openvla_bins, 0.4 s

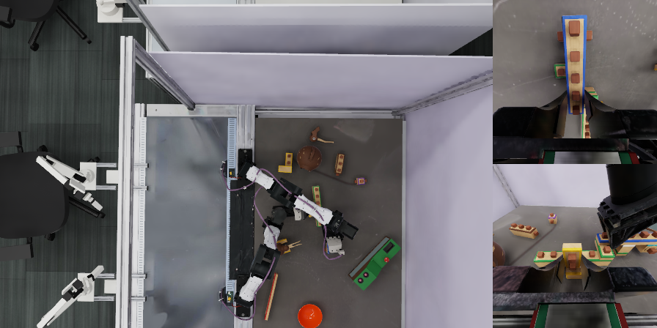R 316 204 1934, 99 -11 -2, 11 99 -1, 31. L 385 304 1937, 4 50 86, -99 10 -1, 31. Camera 2009, -3 -2 -100

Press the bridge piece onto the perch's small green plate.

128 129 128 129 128 128 194 133 133 122 122 132 129 0
